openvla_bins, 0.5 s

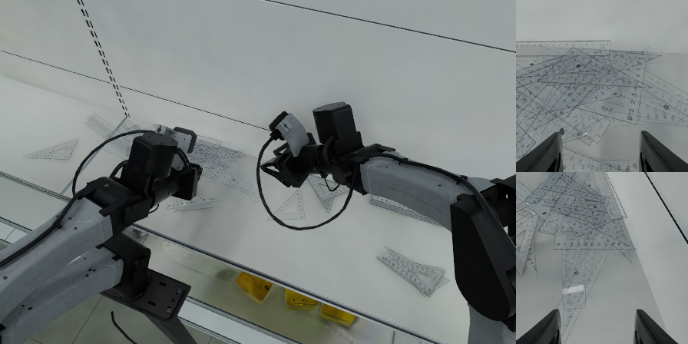R 31 -25 770, -70 -1 71, 55 -64 53, 49. L -152 -8 769, 23 -25 94, 96 24 -17, 50. Camera 725, 0 -58 -82

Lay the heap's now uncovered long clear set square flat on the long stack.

88 113 140 127 127 130 127 102 126 128 126 132 136 132
